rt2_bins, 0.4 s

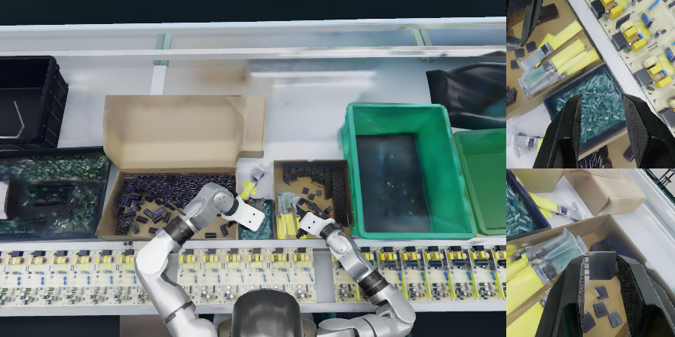R 342 -116 116, 79 53 -32, 61 -59 53, 22. L 276 19 170, -16 -54 -82, -85 50 -16, 30. Camera 78 21 1006, 39 0 -92, -1 -100 -1

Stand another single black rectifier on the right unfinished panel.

0 118 144 134 102 98 173 198 128 128 128 128 127 128 164
